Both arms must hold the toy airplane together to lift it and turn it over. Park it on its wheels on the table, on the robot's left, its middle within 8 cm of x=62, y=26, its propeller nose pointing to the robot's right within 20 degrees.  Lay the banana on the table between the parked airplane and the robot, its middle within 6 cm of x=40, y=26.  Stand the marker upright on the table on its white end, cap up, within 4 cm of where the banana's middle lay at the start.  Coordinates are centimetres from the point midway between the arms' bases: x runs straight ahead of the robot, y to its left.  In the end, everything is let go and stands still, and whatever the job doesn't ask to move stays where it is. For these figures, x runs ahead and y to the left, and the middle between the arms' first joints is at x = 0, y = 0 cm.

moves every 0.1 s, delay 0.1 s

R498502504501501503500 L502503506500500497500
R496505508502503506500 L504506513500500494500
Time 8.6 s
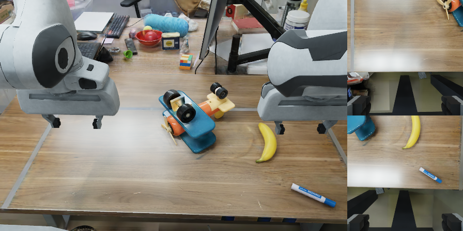C540 R566613367501600498600499500078e565524254 L444612371501600500600499496078e438525257

R492510516505505511500 L509513525500500488500
R489515522506507516500 L512519536499501483500
R486521525506508519500 L514525544498501480500
R486525526506507520500 L515528549497501479500
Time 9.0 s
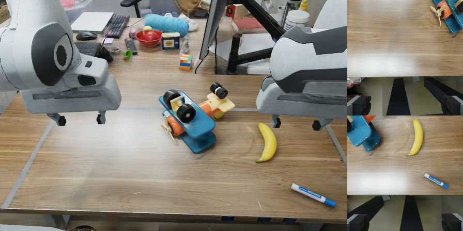C540 R565613372492600506600508495078e566524256 L446613376511599502599489497078e437523262

R486526527506507520500 L515529551497501480500
R486526527506507520500 L515529552497501480500
R486525526506508519500 L515528552497501481500
R486525526506508519500 L514527552498502481500
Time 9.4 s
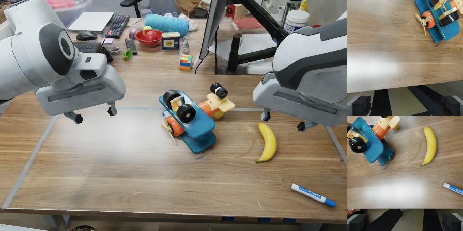C540 R560619381470594517594532487078e571521266 L452620390535594500594465497078e435519283

R486525525506508518500 L513527552499502481500
R486525525506507518500 L513527551499502481500
R487525525506507518500 L514527549498502481500
R487525527507508517500 L514526549498502481500
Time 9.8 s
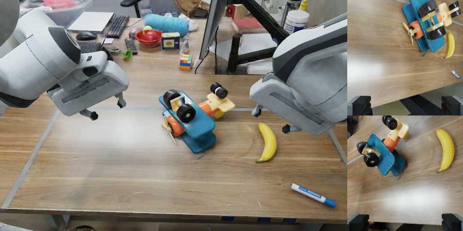C540 R556624387456585527585550483078e575519275 L456626402551586500586449497078e437519301

R488524529507508516500 L514526550498502480500
R488524530507508515500 L514526550499502480500
R488525530506508515500 L512527550499502480500
R487525530507508515500 L511527550499501480500
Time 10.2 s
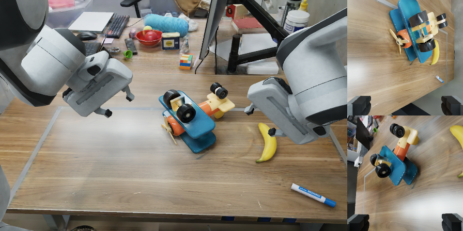C540 R551629394443572539572567481078e576519287 L461631414567574499574433498078e441523319

R487525530507507516500 L510527550500501480500
R487526530507507516500 L510527550500501479500
R487527529507508517500 L512527550500502479500
R487528528508508516500 L513527550500502479500
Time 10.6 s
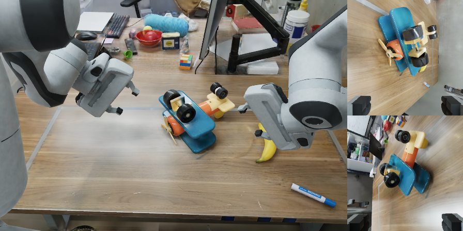C540 R546635402434554551553583482078e569520301 L465638428582557498557418499078e442534337

R487529527508508516500 L513526550501502478500
R487530526508508516500 L514526550501501478500
R488530525508509516500 L513526550501501478500
R489531524508509516500 L513526550501501478500
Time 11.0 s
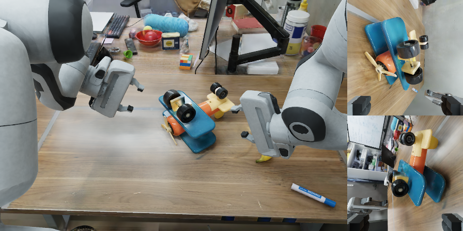C540 R541641408430536561535593486078e561524315 L470644441592540497540408500078e440547352

R488532522508509516500 L513525550501501477500
R487532520508508516500 L512524548502501478500
R491526515506506511500 L508519537501501483500
R492524513505505509500 L506517533501501485500
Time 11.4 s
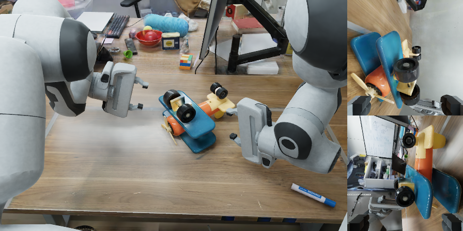C540 R537648413430519569518598491078e553530328 L474651453597522497522402500078e436562362

R494520512505505508500 L506512530500501486500
R493516511505505509500 L506509528500500487500
R494516509505505508500 L505508525499500488500
R497514507504504505500 L503507519499500490500
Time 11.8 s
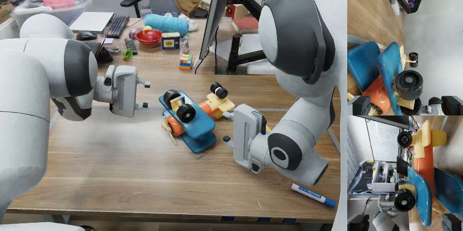C540 R534651415432511572510599494078e550535334 L476653459599513497513401499078e434573367

R498513506504503504500 L502506516499500491500
R499511506503503503500 L502505514498500492500
R499510506503503504500 L502504514498500492500
R498510506503503504500 L502504514498500492500
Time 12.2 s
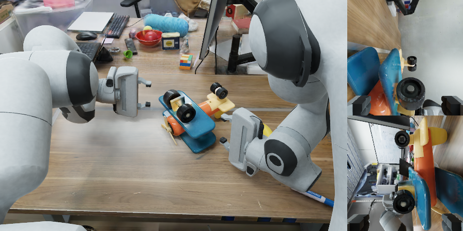C540 R533654416433506574504600496078e548539338 L477655463600507496507400499078e433581369

R498511506504503504500 L502504513499500492500
R498511506503503504500 L502505512499500492500
R499511505503503502500 L501504510499500493500
R500509504502502501500e503509511 L500503507498500494500
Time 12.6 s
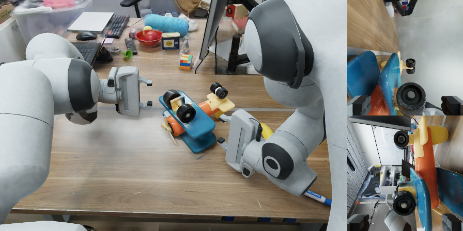C540 R532655417434502576501600498078e548541340 L478656465600504496504400499078e432585370

R501507503e504507509 L499501505498500495500
R502505503 L499500504498500496500
R503505503 L499499503498500496500
R502504502 L499499503498500496500
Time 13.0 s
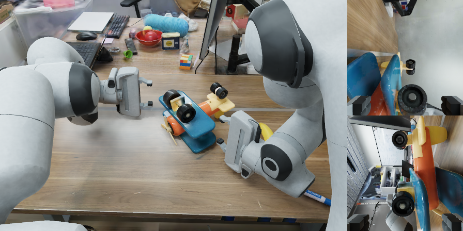C540 R532656417435501576500600498078e548542342 L478657466600503496503400499078e432587370

R501504502 L499501502499499497500
R500504501 L500502502
R500503501
hold
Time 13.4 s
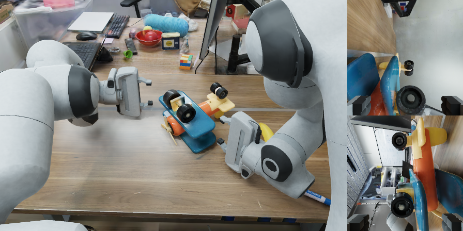C540 R532657417435501576500600500078e549543343 L478657467600500497500400500078e431589370

hold
hold
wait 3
R494501508 L509502500
R488504515 L517505502
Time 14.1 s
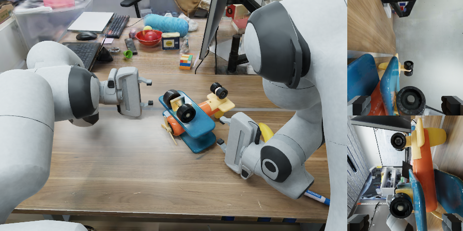C540 R532657418436500576500600500078e548543343 L478657467600499497499400500078e432590370

R483505521 L525506502
R481508522 L528507502
R483508520 L527508503
R485508517e499507506 L523507503
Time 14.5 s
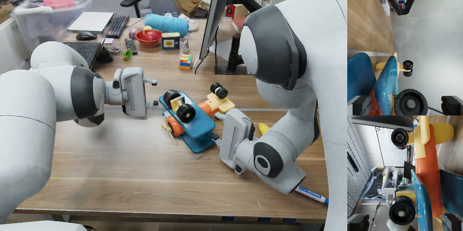C540 R528657424436498577500600502078e547545344 L485657467600498496498400500078e433590371

R488506514e501505505 L517506503
R491505512 L513505503
R494504511 L511505502
R495504510 L511505502
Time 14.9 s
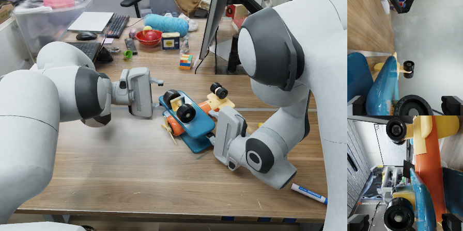C540 R524658427435498576500600502078e547546346 L489657467600498496498400500078e435590371

R495504510 L512506502
R494504510 L513506502
R496504508e506502503 L511506501
R497504506e506501503 L508506501
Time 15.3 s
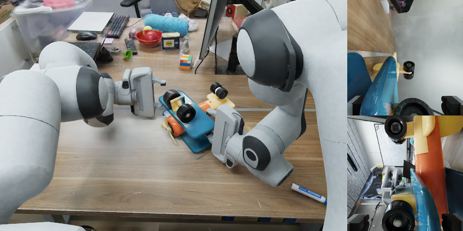C540 R523658429435499576500600502078e547547346 L491657467600498496498400500078e436590371

R499503504 L505505501
R501503503 L504505501
R501503501 L503505501
R500503501 L503505501
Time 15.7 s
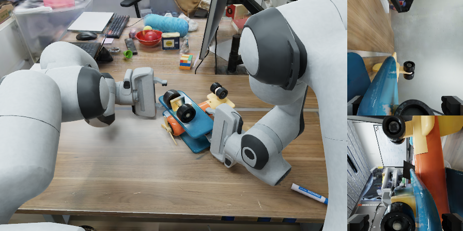C540 R523658430436499577499600501078e548547347 L492657467600498496498400500078e437590371

R499502501 L503505501
L503503500
L502502499
hold
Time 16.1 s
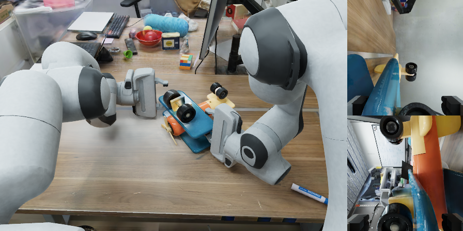C540 R522659431436500577500600500078e548547347 L493658467600500497500400500078e437590371

hold
hold
hold
hold
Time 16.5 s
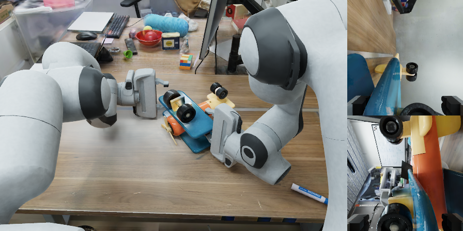C540 R522659430436500577500600500078e548547347 L493659467600500497500400501078e437590371

hold
hold
hold
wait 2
R500499500500500500460 L499499499500500500460
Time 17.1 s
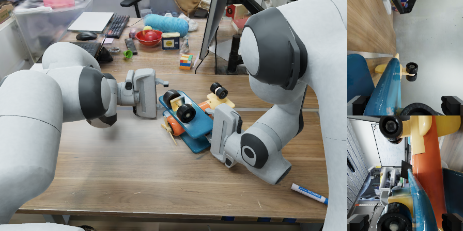C540 R522659430436501576501600500078e548547347 L493659467600500497500400500078e437590371

R500499500500500500460 L499499499500500500460
R500499500500500500460 L500499499500500500460
R500499500500500501461 L500498500500500500460
R500498500500500501482 L501497500500500500481
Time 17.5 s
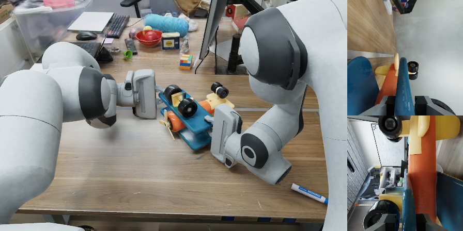C540 R522659430436501576501600499013e548547347 L492659467600500497500400500015e437590371

R500498500501500501488 L501496501500500500485
R500498500501500501488 L501496501500500500485
R500498500500500501488 L501497501500500499485
L501497500
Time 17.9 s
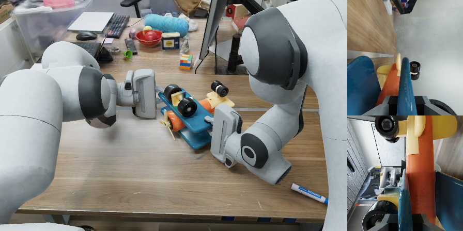C540 R522659430435501576501600500013e548547347 L492659467600500497500400500015e437590371

hold
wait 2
R500490500 L500490500
R500481500 L500481500
R500471498497500502490 L499474498497500501490
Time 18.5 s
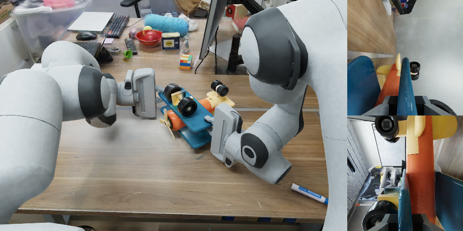C540 R522658431435500576500600500013e549546345 L492657467600500498500400500015e437588370

R499464495493500503490 L499470495493500503490
R499458489485500506490 L498471488485501506490
R498455483478500509490 L498473483478501509490
R498454479474500510490 L498475478474502511490
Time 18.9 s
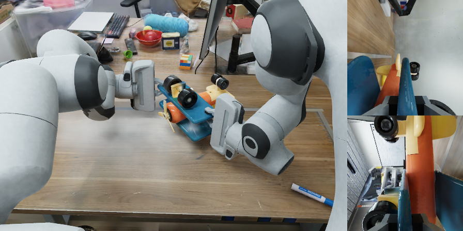C540 R522649431435502576496600494013e551540340 L492650468600502499502400506015e437581369

R498455477472501511490 L497476474472502513490
R498460476472501512490 L497481472471503513490
R498465477472501512490 L496485471471503514490
R498471478472501512490 L495490471471503514490
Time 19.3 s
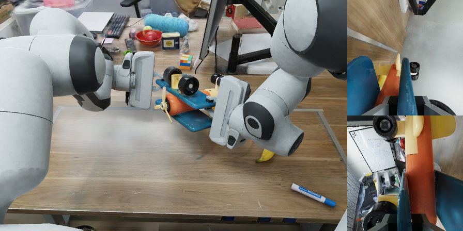C540 R522635427433515573483593466013e555529326 L490642462599514496514407534015e439568365

R498476480473501512490 L495494472471502514490
R498480481473501512490 L495497472472502514490
R498483482473501512490 L494499472472502514490
R498485483472502512490 L494501472471502514490
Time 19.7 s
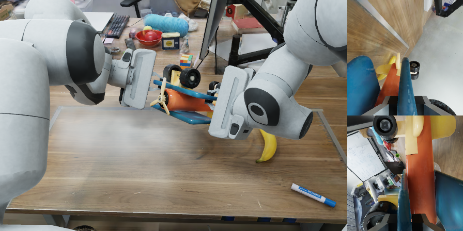C540 R521629423431524568474580446013e558524317 L489640456597523491524419554015e440561362

R498487484472502512490 L494502472471502515490
R498488484472502512490 L494502471471502515490
R498489484473502512490 L493501471472502514490
R498490485473502512490 L493501471472503514490
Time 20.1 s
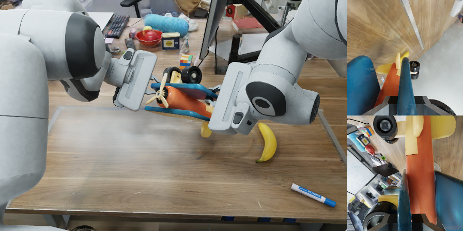C540 R521625420427533559464556425013e560522312 L487641449593533483534443575015e442556359

R499490485473502512490 L493500470472503514490
R499490486473502512490 L494499470472503514490
R500490486473502512490 L494498470472503514490
R500493487473502512490 L494498470472503514490
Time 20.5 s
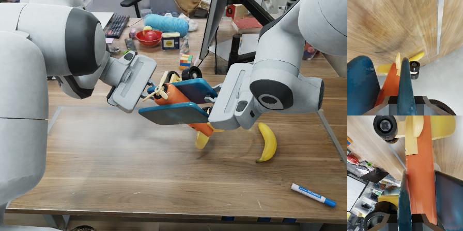C540 R521623417422538550459529414013e561521309 L484641441588539473539469587015e443553357

R500495487473502513490 L493499470471503514490
R500499487473502514490 L493501470471503515490
R501503488473502514490 L493503470471503515490
R501507488473501514490 L493506470471503515490
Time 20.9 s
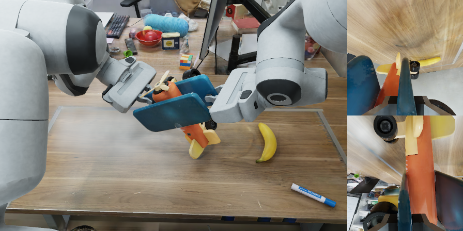C540 R520622414418540542456504410013e562521308 L482641435584540464542494591015e443552356

R501510490472501514490 L492508471471503515490
R500513491472501514490 L491509472471503515490
R499515492472501513490 L490511473472503515490
R498516493472501513490 L490511474472503515490
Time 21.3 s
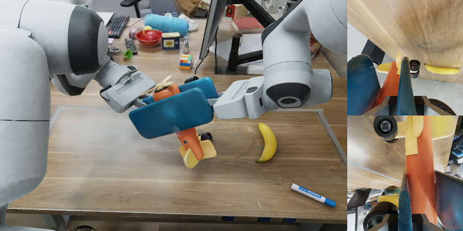C540 R521624411413538532457475413013e563521310 L480642426579539452542524588015e444552356

R498518494472501513490 L490512475472503515490
R498518496472500513490 L490511477472503515490
R498519497472500512490 L491510478472503515490
R498519497472500512490 L491509479471504515490
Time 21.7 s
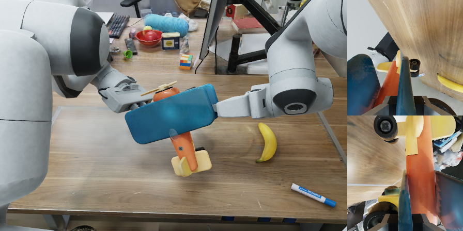C540 R521628407408533523462448423013e562523314 L478644419574534442537551578015e445552356

R498519496471500512490 L491508479471504515490
R497519496471500512490 L491507479471504515490
R497518496472500512490 L491505480472505515490
R497518496472500512490 L491504481472505515490
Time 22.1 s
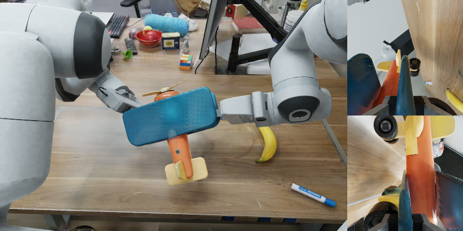C540 R521632404405526515470425440013e562526321 L476644412571526434529574561015e445554358

R497518495472500512490 L491503481472505515490
R497517495472499512490e502517530 L492501481472506515490
R497517494472499512490e502518529 L492500482472506514490
R497513498479499508490 L493501487479506511490
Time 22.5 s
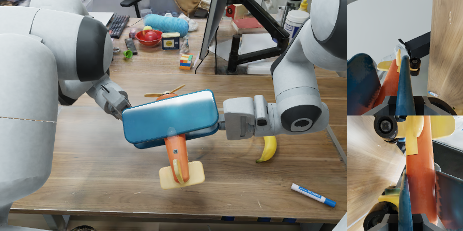C540 R520636401402516510481409462013e562529327 L474644406568517429518590539015e445556359

R496513497481499508490 L493501488481506510490
R496512497482499507490 L493500488482506510490
R495511497482499507490 L492500488482506510490
R496510499486499505490 L493501491486506508490
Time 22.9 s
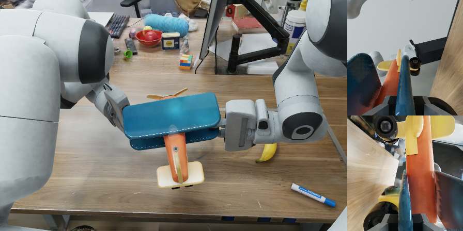C540 R520638398401509508490403479013e563532332 L474643403567509426511597522015e445557360

R496510499487499505490 L493501491487506507490
R496510499487499506490 L493500491486506507490
R496509499488500505490 L493500491486506507490
R496510500489500505490 L494501492488506506490
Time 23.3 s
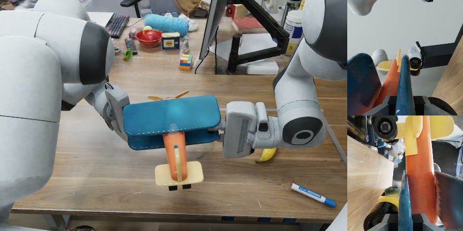C540 R520640396400504506495401490013e563533334 L473642401566505425505599511015e445558360

R496510501490500504490 L494502492489505506490
R496508502492500503490 L494502494491505505490
R497507504494500502490 L495502495493505504490
R497505505496501502490 L495502497495505503490
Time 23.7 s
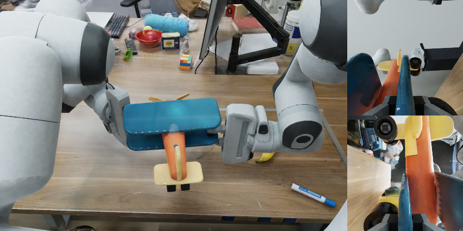C540 R519641395400501506498400497013e564535336 L472642399566502425502600504015e445559360

R497505506497501501490 L495502498495505503490
R497505506497501501490 L495502498496505502490
R497505506497501501490 L496502498496505502490
R498505506 L496502499497505502490
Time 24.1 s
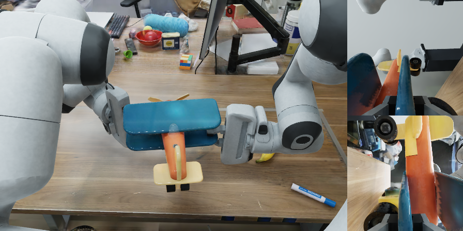C540 R519641395400501505499400499013e564535337 L472642399566501425501600502015e445559361

R499504507 L497502499498505502490
R500503506 L498501500498504501490
R500501506
R500499504
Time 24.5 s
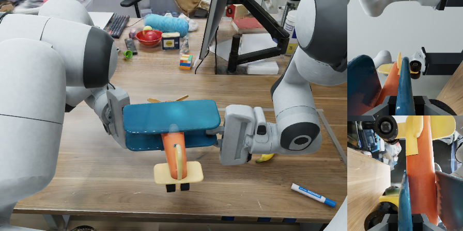C540 R518643396400500505500400501013e563536338 L472642399563500422500600500015e446560361

R500499502
hold
L499500499501500500528
L500500499501499500528
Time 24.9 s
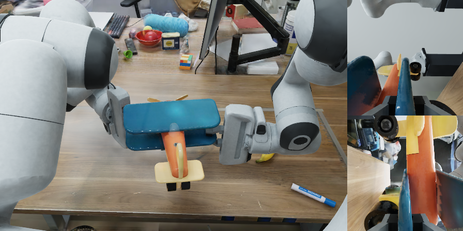C540 R518643396400500506500400501013e563537338 L471642399562500421499600499017e446561362

L500500499501499500525
R499497498 L500503501
R499495497 L500504501502498501500
R499495497 L500504501502498501500
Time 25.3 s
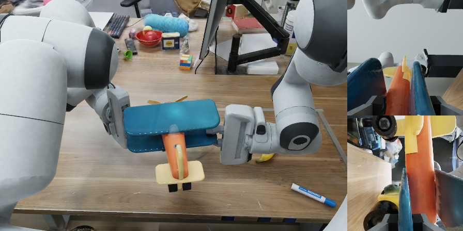C540 R519644397400501507499400501013e563537339 L471642398561498421500600498043e446561362

R499495496 L500503501
R499495496 L500503501
R499495496
R499496496 L494501507
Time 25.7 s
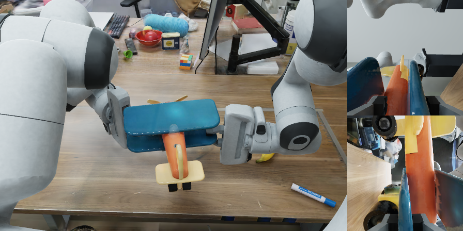C540 R519643397400501507499400501013e563537339 L471642399562500421499600499042e446561362

R499496497 L488500513
R500497497 L480499523
R500498497 L473500532
R500498497 L471498536502504498518
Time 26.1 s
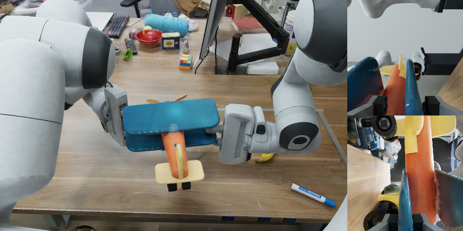C540 R518643397400500507500400500013e563537339 L469642401563502423499600502042e444562362

R501498498 L472497536504508497518
R501498498 L477494532508514495528
R501499498 L482491528513518493516
R501500498 L488486523516521492510
